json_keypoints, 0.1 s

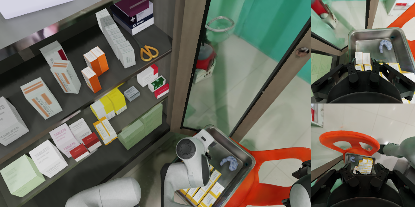R 335 -230 469, -1 1 -100, -100 1 1, 85. L 427 50 123, 44 -12 -89, -25 -97 1, 50. Camera 19 31 1164, 41 28 -87, 57 -82 0
{"right": {"points": [335.6, -231.5, 588.6, 387.3, -230.6, 468.3, 282.3, -229.9, 468.9]}, "left": {"points": [375.1, 63.9, 229.9, 418.7, 16.2, 123.0, 435.9, 83.7, 122.6]}}

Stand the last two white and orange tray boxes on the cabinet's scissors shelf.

{"right": {"points": [335.7, -231.3, 588.7, 387.3, -230.6, 468.3, 282.4, -229.9, 469.1]}, "left": {"points": [389.5, 64.1, 221.4, 427.7, 1.8, 114.4, 455.0, 95.7, 114.2]}}
